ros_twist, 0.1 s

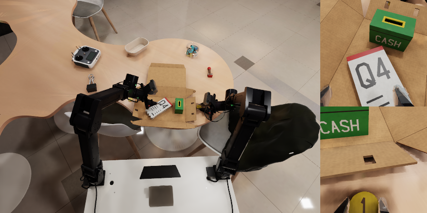R 376 -262 10, 30 79 -53, 94 -35 1, 29. L 399 10 83, 15 -77 -62, -98 -19 0, 64. Camera -145 12 875, 53 -3 -85, -5 -100 1

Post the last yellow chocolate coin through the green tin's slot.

right_twist: {linear: {x: 0.001, y: 0.001, z: 0.021}, angular: {x: 0.03, y: -0.01, z: 0.00}}
right_gripper: {position: 0.023}
left_twist: {linear: {x: 0.008, y: 0.088, z: 0.000}, angular: {x: 0.04, y: -0.01, z: 0.22}}
left_gripper: {position: 0.052}
